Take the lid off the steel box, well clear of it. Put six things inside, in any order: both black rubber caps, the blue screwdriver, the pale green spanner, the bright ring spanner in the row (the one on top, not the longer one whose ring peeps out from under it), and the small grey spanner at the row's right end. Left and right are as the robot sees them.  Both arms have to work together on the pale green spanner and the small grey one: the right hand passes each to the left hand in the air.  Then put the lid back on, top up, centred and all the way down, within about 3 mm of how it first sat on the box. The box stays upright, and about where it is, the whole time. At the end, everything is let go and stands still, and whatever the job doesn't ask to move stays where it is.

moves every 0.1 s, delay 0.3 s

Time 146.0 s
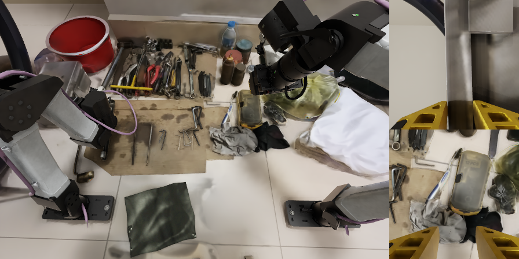C562 R543599334493591541599500516031 L385631344410507544508600501023

hold
hold
hold
hold
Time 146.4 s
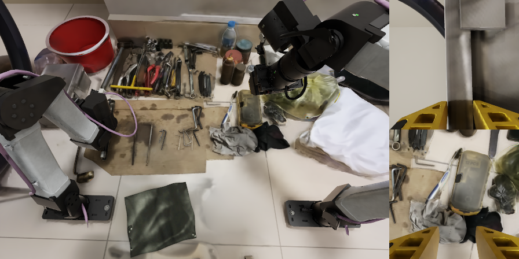C562 R543599334493591541599500516031 L385631343410507544508600500023

hold
L501501502
L502501502499502500490
L502501502
L502501502
L501501502
L501502501
hold
L501501501499500500538
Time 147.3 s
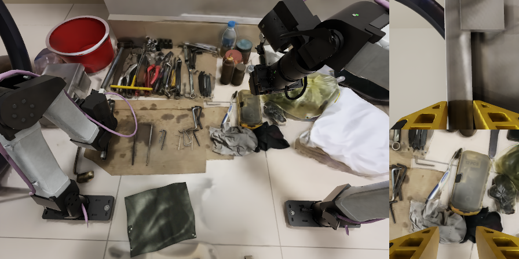C562 R543599334493591541599500516031 L385631344411507545508600500023

L500501501499500500538
L500501500499500500531
hold
hold
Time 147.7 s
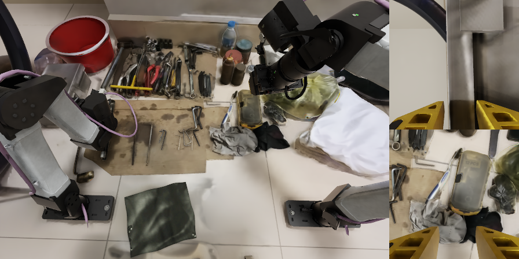C562 R543599334493591541599500516031 L386631344411507546508600500057

hold
hold
hold
hold
